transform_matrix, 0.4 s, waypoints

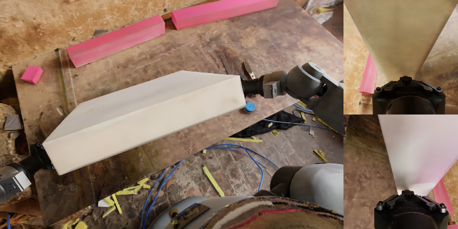R 387 -333 272, 65 47 -59, 74 -22 64, 0. L 484 192 278, 46 -66 -59, -77 3 -64, 0. Camera 96 33 946, 38 -24 -89, -53 -85 0
right matrix: -0.166 0.738 0.654 0.387 0.854 -0.224 0.470 -0.333 0.493 0.636 -0.593 0.272; gripper: 0.000
left matrix: -0.445 -0.766 0.464 0.484 -0.747 0.031 -0.665 0.192 0.494 -0.643 -0.585 0.278; gripper: 0.000

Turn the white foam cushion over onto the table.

right matrix: -0.263 0.747 0.611 0.393 0.825 -0.154 0.544 -0.297 0.501 0.647 -0.575 0.344
left matrix: -0.422 -0.760 0.494 0.445 -0.754 -0.008 -0.656 0.204 0.503 -0.650 -0.570 0.344
